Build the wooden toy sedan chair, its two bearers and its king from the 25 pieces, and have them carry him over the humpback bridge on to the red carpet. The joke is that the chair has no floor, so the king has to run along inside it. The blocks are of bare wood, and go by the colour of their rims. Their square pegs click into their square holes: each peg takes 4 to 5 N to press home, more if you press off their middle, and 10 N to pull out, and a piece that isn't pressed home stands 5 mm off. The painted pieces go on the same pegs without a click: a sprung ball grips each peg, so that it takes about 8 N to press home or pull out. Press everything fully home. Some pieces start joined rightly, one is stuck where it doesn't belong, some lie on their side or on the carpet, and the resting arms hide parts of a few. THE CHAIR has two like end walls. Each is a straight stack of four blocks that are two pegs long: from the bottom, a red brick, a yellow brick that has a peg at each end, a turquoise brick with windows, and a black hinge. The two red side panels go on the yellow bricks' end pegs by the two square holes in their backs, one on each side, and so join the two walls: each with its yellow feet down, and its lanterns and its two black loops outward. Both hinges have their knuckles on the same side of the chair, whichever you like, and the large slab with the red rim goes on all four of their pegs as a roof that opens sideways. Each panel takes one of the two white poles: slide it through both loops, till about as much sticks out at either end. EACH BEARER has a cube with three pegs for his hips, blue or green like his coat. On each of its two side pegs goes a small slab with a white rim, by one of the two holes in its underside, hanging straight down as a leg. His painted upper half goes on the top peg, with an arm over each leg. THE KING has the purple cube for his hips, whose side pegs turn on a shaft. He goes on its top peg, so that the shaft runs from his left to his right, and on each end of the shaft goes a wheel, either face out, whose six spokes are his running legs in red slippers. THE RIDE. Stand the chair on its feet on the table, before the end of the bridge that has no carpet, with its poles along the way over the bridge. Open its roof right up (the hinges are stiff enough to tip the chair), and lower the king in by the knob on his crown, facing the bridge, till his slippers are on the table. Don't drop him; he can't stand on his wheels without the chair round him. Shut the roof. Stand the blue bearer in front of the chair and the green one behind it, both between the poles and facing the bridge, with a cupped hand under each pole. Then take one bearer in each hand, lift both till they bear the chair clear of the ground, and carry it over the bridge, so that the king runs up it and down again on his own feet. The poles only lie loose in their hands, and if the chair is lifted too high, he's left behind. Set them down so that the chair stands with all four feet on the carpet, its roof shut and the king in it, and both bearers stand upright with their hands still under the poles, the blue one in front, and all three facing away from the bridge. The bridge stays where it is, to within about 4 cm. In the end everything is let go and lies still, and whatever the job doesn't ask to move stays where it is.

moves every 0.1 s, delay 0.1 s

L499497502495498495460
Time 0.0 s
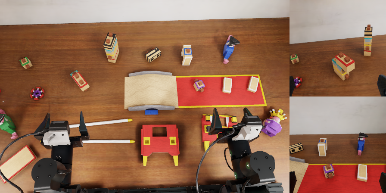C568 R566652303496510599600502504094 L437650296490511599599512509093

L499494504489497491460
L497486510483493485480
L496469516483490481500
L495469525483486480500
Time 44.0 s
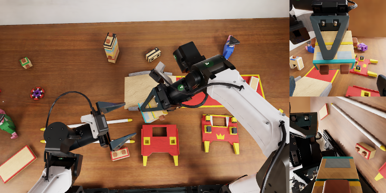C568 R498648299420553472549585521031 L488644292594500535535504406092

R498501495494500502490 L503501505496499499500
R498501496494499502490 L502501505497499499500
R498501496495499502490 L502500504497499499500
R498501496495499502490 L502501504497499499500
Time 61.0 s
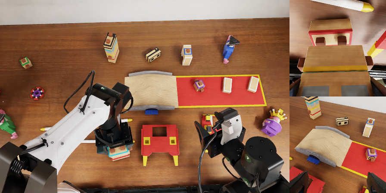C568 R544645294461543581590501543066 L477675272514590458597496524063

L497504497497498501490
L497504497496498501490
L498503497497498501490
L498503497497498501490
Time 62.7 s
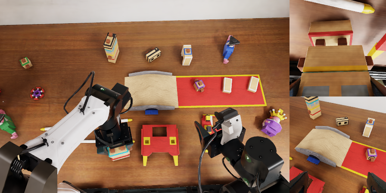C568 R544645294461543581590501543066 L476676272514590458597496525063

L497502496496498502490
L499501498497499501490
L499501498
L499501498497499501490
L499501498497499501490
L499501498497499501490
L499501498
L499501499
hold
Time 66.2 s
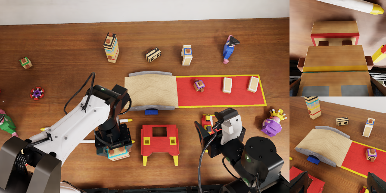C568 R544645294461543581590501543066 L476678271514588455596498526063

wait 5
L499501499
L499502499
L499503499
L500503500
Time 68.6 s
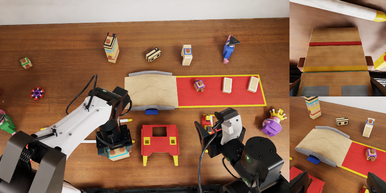C568 R544645294461543581590501543066 L476682271514588455596499526063

L486518505503504508490
L490512503502503506490
L494506500501502504490
L496503499500502503490
L497500499500501502490
L498501499
L498501500
L498501500
L498501500
L498501500
L498501500
L498501500
L498501500
L498501500
L498501500
L498501500
L498501500
L498501500
L498501500500501502531
L498501500500501502531
L498501501501501502525
L498500501
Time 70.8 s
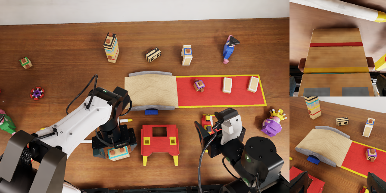C568 R544645294461543581590501543066 L475682271513588454596499526092

hold
hold
hold
hold
hold
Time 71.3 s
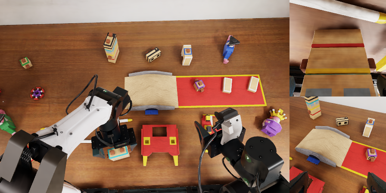C568 R544645294461543581590501543066 L475682271512588455597500526092

hold
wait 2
L500495502
L499491504
L499484508
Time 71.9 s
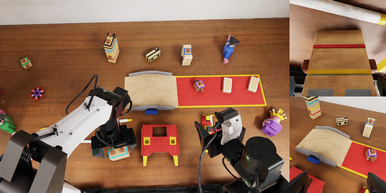C568 R544645294461543581590501543066 L475682271511588455597501526092

L499477513
L500474519503501498500
L500474520503501497500
L499476518503501497500
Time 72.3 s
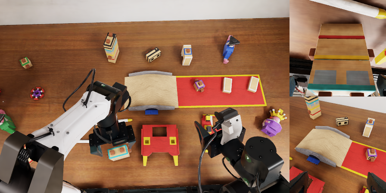C568 R544645294461543581590501543066 L474676273510588453596503526092

L499478517503501498500
L500485513502501498500
L500491510
L500494506
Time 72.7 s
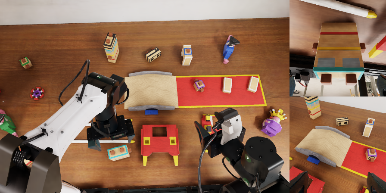C568 R544645294461543581590501543066 L473671276511588455596501527092

L500495505
L500495506
L501495506
L501495506
L501495506
L500495505
L500495505
L501497504
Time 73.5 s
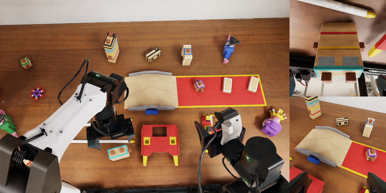C568 R544645294461543581590501543066 L473671277512588455596501526092

L500498504
L500498504
L501498504
L501498504
L501498503
L500498503
L500498503
L501498503
L500498503
L500498503
R496491508498500498519 L498491508506503498500
R492481516495499496519 L496484513511506496500
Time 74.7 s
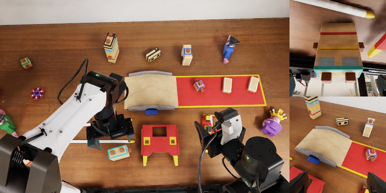C568 R543645294461544581590501543070 L473671277512589455597501526092

R486468532493498494509 L493480517522511493500
R481458544493497493500 L491478519532515491500
R476466556492495492500 L490480518537518491500
R474474562491494492500 L486485511536520495500
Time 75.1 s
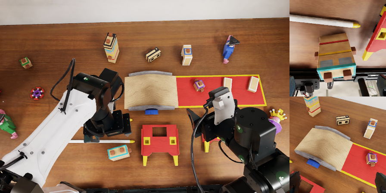C568 R538638305463555575590500545084 L472665283515596477598488515092

R473488568491494492500 L485488509535519498500
R473496571492494493500 L485488509535519500500
R473508572492494494500 L485486510536518502500
R475518571492494494500 L485485510536516504500
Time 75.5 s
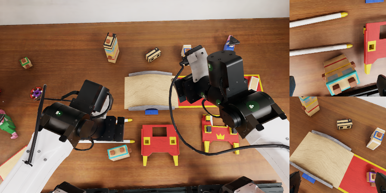C568 R528638328465569564587498549084 L470659287521596516598480491092

R478529568492494494500 L486486508533514506500
R479535566492494495500 L486487507530512507500
R482544561492494496500 L488491505523509507500
R484550558492494496500 L490493504519507506500
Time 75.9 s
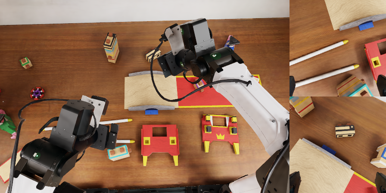C568 R519651350468578554584498554084 L467652290524584549595489472092

R487555551492494497500 L492497503513505506500
R489557547493495497500 L494499502510504505500
R492553538494496498500 L496501501506503504500
R494548531495496499500 L497502500503502503500
